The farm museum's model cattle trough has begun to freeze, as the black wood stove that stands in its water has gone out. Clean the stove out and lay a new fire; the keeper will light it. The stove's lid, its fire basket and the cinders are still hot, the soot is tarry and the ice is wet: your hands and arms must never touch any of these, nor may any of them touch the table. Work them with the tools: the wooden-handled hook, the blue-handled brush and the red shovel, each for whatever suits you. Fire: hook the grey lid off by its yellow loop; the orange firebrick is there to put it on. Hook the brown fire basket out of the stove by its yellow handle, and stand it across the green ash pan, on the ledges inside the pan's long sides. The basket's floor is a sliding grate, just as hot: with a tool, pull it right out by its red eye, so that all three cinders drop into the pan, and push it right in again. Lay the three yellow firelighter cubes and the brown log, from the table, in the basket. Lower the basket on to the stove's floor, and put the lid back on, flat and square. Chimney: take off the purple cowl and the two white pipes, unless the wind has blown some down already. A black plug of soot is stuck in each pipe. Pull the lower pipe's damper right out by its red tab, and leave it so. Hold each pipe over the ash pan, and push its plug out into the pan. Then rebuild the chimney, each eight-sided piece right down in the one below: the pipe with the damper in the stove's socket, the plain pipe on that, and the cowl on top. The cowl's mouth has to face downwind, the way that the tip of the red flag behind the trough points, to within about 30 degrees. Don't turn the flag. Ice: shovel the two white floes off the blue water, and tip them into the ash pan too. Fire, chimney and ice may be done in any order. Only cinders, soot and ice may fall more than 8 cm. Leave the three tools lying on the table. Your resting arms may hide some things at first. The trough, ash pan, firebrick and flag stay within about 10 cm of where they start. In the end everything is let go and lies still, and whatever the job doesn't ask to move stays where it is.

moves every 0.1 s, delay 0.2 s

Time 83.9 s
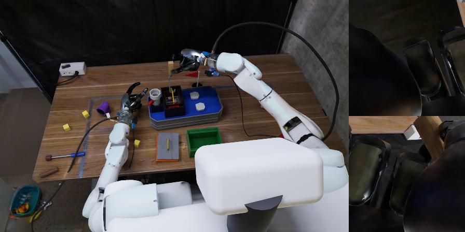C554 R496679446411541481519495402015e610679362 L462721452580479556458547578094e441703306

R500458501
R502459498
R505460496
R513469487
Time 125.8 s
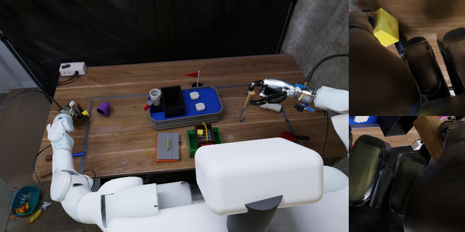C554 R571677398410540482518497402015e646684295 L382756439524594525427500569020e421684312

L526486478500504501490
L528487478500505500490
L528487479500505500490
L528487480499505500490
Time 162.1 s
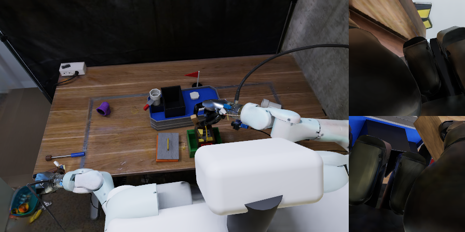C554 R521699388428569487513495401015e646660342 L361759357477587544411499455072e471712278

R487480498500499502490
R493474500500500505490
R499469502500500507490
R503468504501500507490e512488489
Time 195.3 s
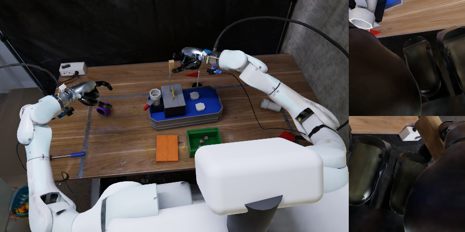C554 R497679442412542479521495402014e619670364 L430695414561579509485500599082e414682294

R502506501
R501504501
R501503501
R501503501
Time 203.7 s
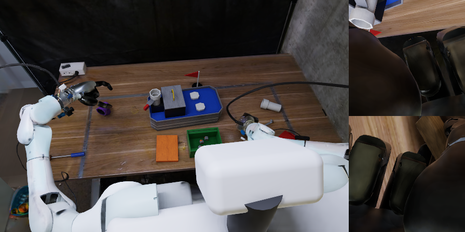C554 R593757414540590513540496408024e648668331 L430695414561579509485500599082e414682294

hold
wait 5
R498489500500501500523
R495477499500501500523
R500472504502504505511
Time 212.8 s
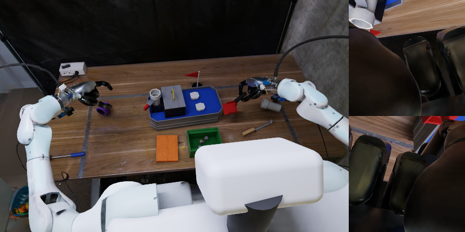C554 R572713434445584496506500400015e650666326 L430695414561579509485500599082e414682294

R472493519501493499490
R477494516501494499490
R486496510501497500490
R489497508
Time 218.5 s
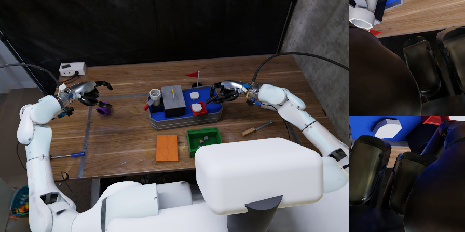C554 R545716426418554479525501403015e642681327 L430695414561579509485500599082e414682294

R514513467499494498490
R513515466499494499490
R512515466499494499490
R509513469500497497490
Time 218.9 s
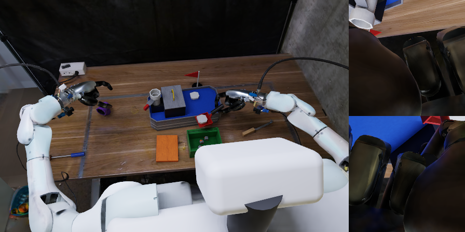C554 R549719415421555472534501406015e646677321 L430695414561579509485500599082e414682294

R506511473501499496490
R498504480503500489490
R492499488505500483490
R486490491507498482490
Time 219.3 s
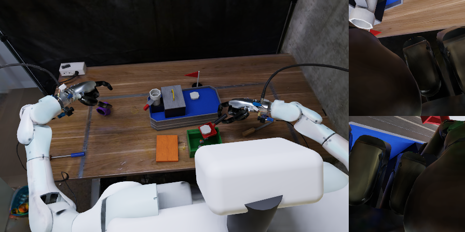C554 R552723406426561472535499406015e650672316 L430695414561579509485500599082e414682294

R486490492507499482490
R485490494507499484490e496503513
R483490493507498485490e492510516
R482489495506499488490
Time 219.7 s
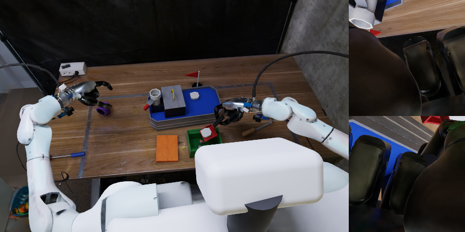C554 R548720403446581478535499406015e652667320 L430695414561579509485500599082e414682294

R484489496506499490490
R487491498505499492490
R491494498502499496490
R492495499502499496490
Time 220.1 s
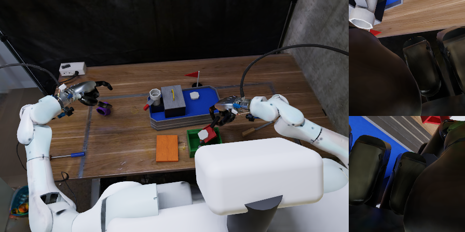C554 R543718401460590485535500407015e649670326 L430695414561579509485500599082e414682294

R494496499503500494490e489512513
R490495497503500494490e486513515
R488495497503499494490
R491496498502499496490
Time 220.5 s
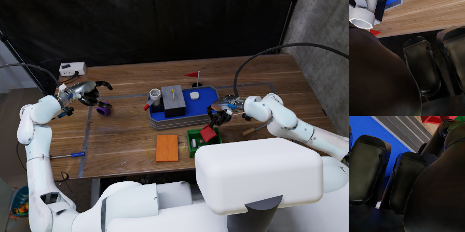C554 R541717400467594488535500406015e646673331 L430695414561579509485500599082e414682294

R494497499
R498499500
hold
hold
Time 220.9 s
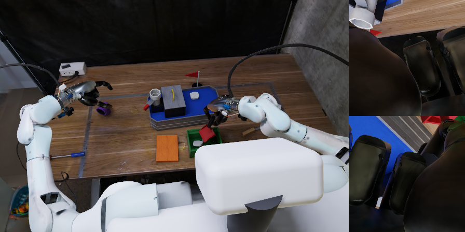C554 R539716400471595489536500407015e642675335 L430695414561579509485500599082e414682294

hold
R502494513
R504488527500501500490
R506484537501504501490
R506483539501505502490
R506485537500505503490
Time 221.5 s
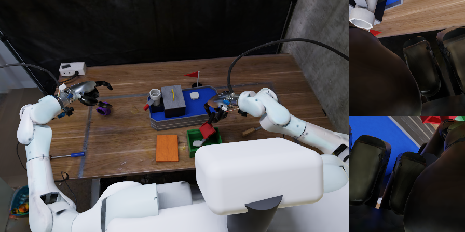C554 R540713408470595489534500406015e641675338 L430695414561579509485500599082e414682294

R506487538499506504490
R506489538499506504490
R506490539500505504490
R507492539500504505490
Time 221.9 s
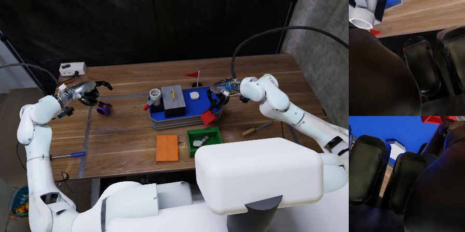C554 R543708423465593490527500404015e637675343 L430695414561579509485500599082e414682294

R507494538499505506490
R508497538499505506490
R507499538499504506490
R508502538498504506490
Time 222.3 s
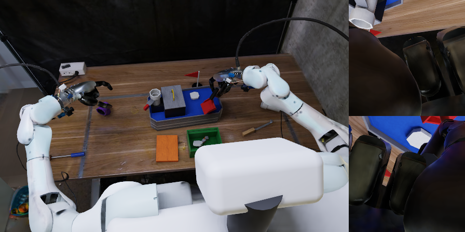C554 R545707436458590491522500402015e634675347 L430695414561579509485500599082e414682294

R507503538498504507490
R504502523499502505490
R504503519500502503490
R504504521500502504490
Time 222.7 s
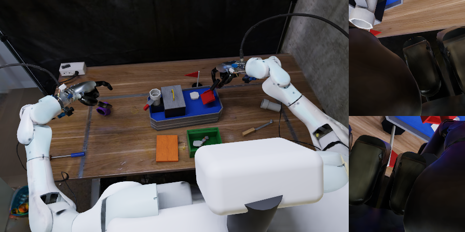C554 R548709449451587491518500402015e631675350 L430695414561579509485500599082e414682294

R505505522499502504490
R502504513
R501503511
R501503511
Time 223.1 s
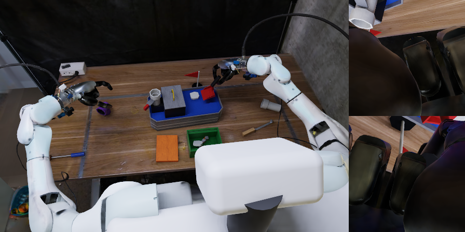C554 R549710456447585492515500401015e629675353 L430695414561579509485500599082e414682294

R502504511
R501502509
R501502508
R501502508
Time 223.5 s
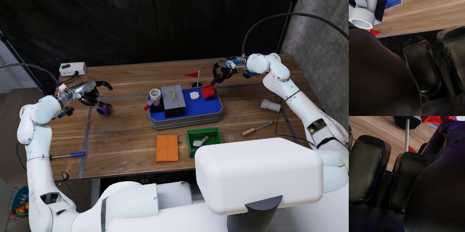C554 R550712460447584491516500401015e627675355 L430695414561579509485500599082e414682294

R502503508
R501503508
R501501505
R500500502
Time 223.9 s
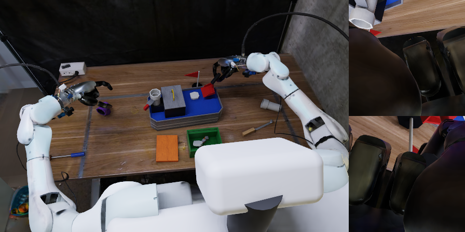C554 R550713463447584491516500401015e626675356 L430695414561579509485500599082e414682294

hold
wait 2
R500508501500500502490
R499516501499500504490
R500521499497500505490
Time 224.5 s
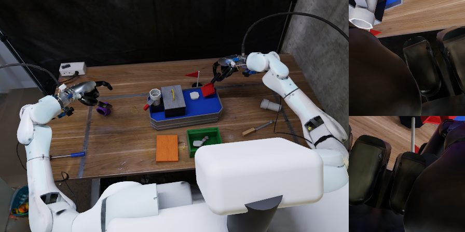C554 R550714464446583492516501401015e625675356 L430695414561579509485500599082e414682294

R500520498497500506490
R496515498498500509490
R492514498498500510490
R486512497498501509490
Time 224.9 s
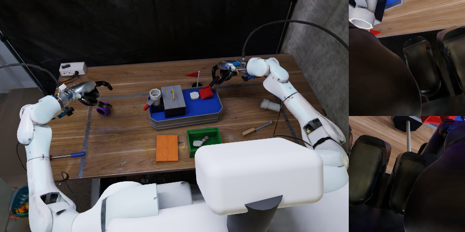C554 R548721463437577489517500401015e624678355 L430695414561579509485500599082e414682294

R482509495498501508490
R477505494498500505490
R476503495
R475500495
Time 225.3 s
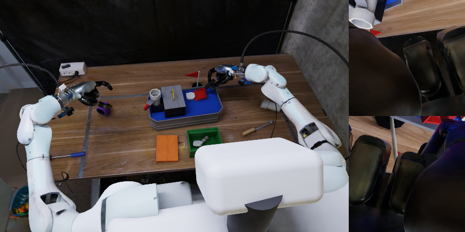C554 R542723462431571488516499401015e621681354 L430695414561579509485500599082e414682294

R476500494
R480500495
R483499496
R484499497
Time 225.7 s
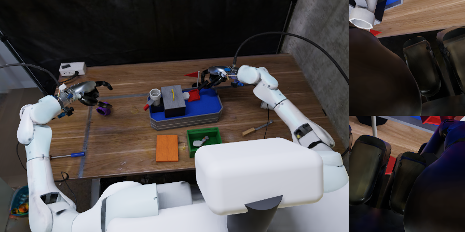C554 R533724460431571488516499401015e618683354 L430695414561579509485500599082e414682294

R484499497
R494499499499499506490
R505499500499499511490
R516498503498501512490
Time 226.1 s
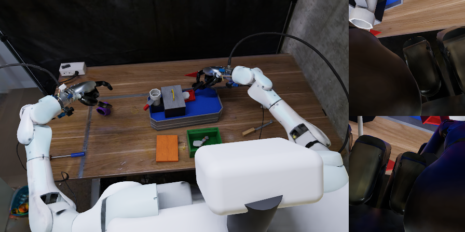C554 R528723459429569487517499402015e616684354 L430695414561579509485500599082e414682294

R519494503497501511490
R521487505497501510490
R522482505498502509490
R515488504499501505490
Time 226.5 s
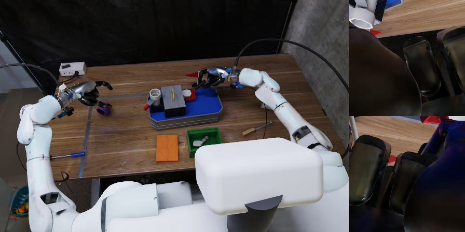C554 R533720460419556485518499402015e618684353 L430695414561579509485500599082e414682294

R508497501
R502500500
hold
hold
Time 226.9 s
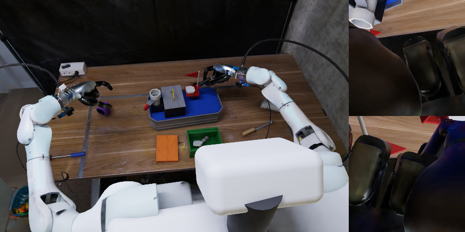C554 R537717461416552485517499401015e620684352 L430695414561579509485500599082e414682294

R504498489
R507497478
R511500469500498500490
R513502466500497499490
R515502465500496499490
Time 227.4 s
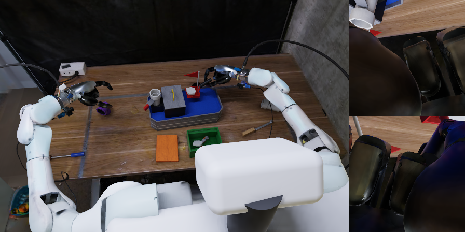C554 R539716453416552484519499402015e625685346 L430695414561579509485500599082e414682294

R515502465500495499490
R516504466500496499490
R516504467499496499490
R516506466499496499490
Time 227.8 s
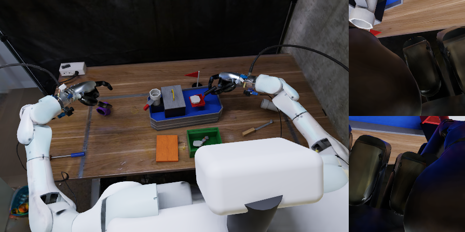C554 R544715439418553479525500403015e633684337 L430695414561579509485500599082e414682294

R516507467500496499490
R516509466500496499490
R515509466500496499490
R514510466500496498490
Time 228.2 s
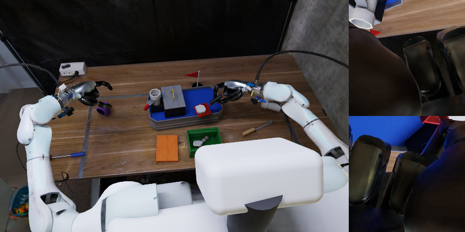C554 R549717428419553474530500405015e639683330 L430695414561579509485500599082e414682294

R513511466499496498490
R512512466499497499490
R512512466499498500490
R508510469500499497490e516484478
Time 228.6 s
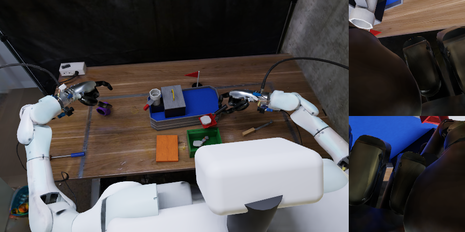C554 R554720414422555470536500407015e646678320 L430695414561579509485500599082e414682294

R505508473501499494490e515481481
R497501480504499488490
R492497488506500484490
R487490491507499483490
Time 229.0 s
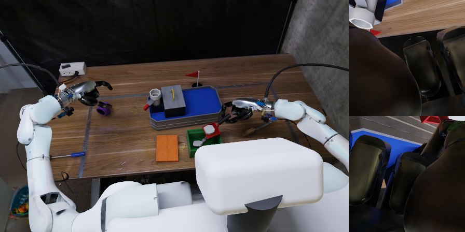C554 R555723406429565472535499406015e651672315 L430695414561579509485500599082e414682294

R486490492507499483490
R485490492507498484490e499497511
R484490492506498485490e495504515
R483489494506499488490
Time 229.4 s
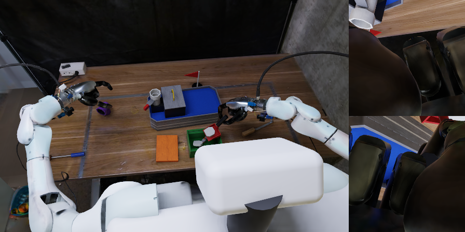C554 R551720403448582479535498406015e652668318 L430695414561579509485500599082e414682294

R485489496506499490490
R488493496504499491490
R492495498502499495490e493509509
R492494498503499496490e492511508
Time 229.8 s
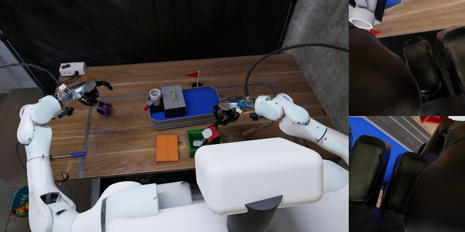C554 R547718402460590484536499407015e650670323 L430695414561579509485500599082e414682294

R493495498503500495490
R490495496503499494490
R490495497503499494490
R492495498502499497490
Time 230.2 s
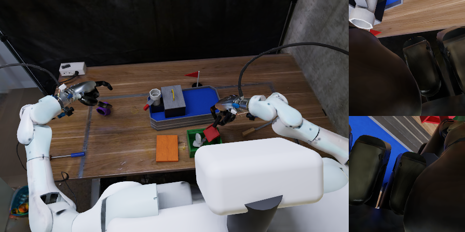C554 R546717401467594487535499406015e648672327 L430695414561579509485500599082e414682294

R495497499
hold
hold
hold
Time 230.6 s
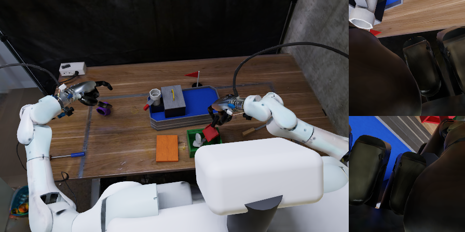C554 R544716401470595488536500407015e647672329 L430695414561579509485500599082e414682294

hold
R511493507501506502490 L490509494500500503500
R523487514501512505490 L481518488499500506500
R529488519502515506490 L477522484498500509471
R530491521502515505490 L478522483498500511471
R528495521501514506490 L478522482498500512491
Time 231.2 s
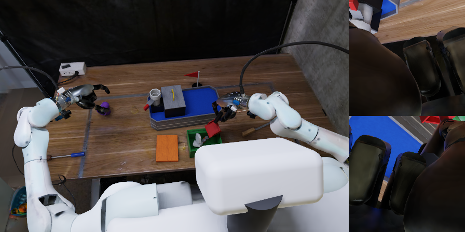C554 R550711406463593495523504403015e648671326 L425701410555583508486500599066e414681291

R527495524501514506490e500510486 L479522481498500511500
R527497525501515506490e496514489 L481521481499500511500
R525498526501515507490 L482522481499500512500
R524500528501515507490 L483522480498501512500
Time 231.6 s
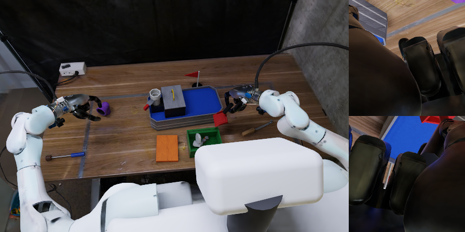C554 R561709416455589505503507400015e649673322 L416710403540592506486500599053e413680286

R523500529502515507490 L484523480498501512500
R521501530502515507490 L484523481498500512500
R520503529501514506490 L486523481499500511500
R519505530502514506490 L486524481499500511500
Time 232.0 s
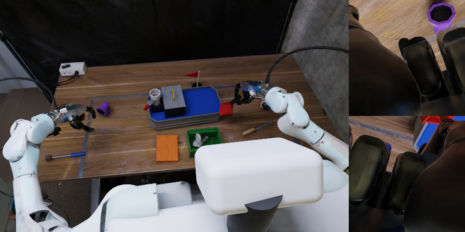C554 R571709429449584519478509403015e645679321 L408720395520598503486500599053e413680279

R518506532502514507490 L486525481498500510500
R515510530501514507490 L487525481498501511500
R515511531502515507490 L487525482498501512500
R512513531502514507490 L489526483498500511500
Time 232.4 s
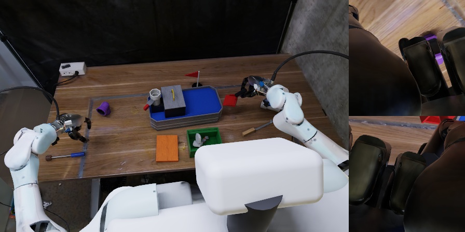C554 R578711440447579530460508409015e640685323 L402729388505600501486500599053e415681273

R510516530502514507490 L488526484499500511500
R508519529502514507490 L488527485499500511500e506501484
R506522527501514507490 L489528486498501510500e505501485
R503527524501514507490 L489530486498501510500
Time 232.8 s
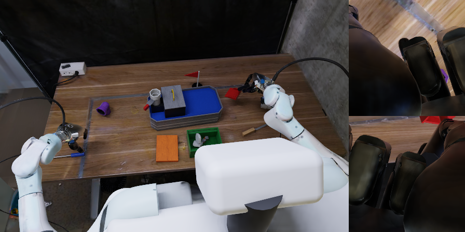C554 R583717452448573544442507419015e630693327 L395740383487599499486499599053e418683267

R499528523501514507490 L490530487498500510500
R495531518501513507490 L497518492499500505500
R493529514501512507490 L503507497
R493523508500509505490
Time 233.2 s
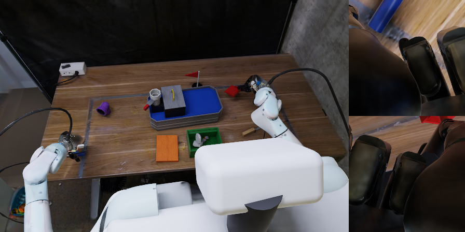C554 R585728461452567557426503433015e617700330 L391750378474596496487500599053e420684264

R495519504500505503490
R498515503501504502490e479509494
R499515501500503502490e480508494
R499515500499503502490
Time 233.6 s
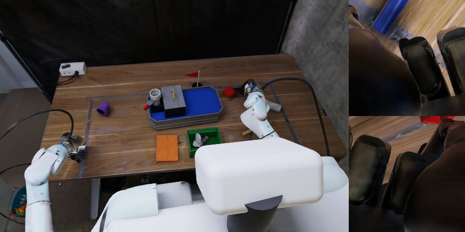C554 R583736464454564562420500440015e606705330 L391750378474596497487500599053e420684263

R501512500
R502509500
R502509500
R501510499
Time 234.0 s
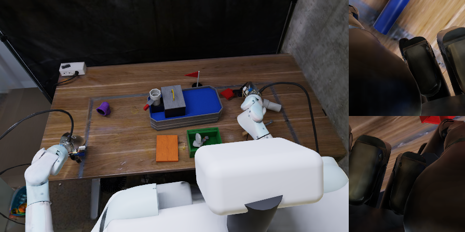C554 R582739464455563563419499442015e602706329 L391750378474597497487500599053e420684263

R501510499
R501507499
R501504499
R501502499
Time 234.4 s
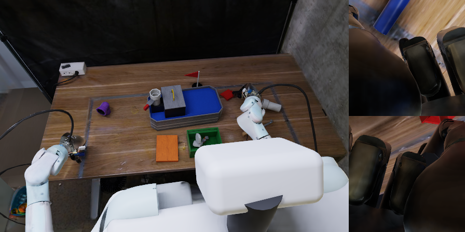C554 R582742464455564562419499442015e601707328 L391750378474597497487500599053e420684263

R501502499
R501502499
hold
R501501500500500500537
R501500500500500500537
R501500500500500500523
hold
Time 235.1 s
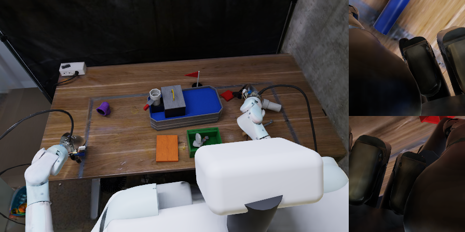C554 R582743464455563563419499442043e601707328 L391750378474597497487500599053e420684263

hold
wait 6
L498505506
L495510510
L495510512
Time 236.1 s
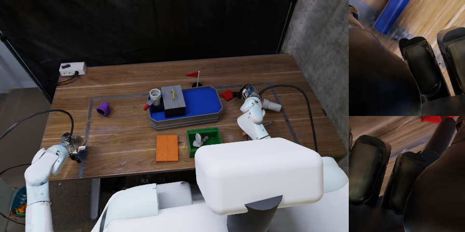C554 R583743464455564563419499442046e601707328 L391751378474597497487500599053e420685264

L496506509
L497505505500500500487
L496506503500500500487
L496507502500500500495
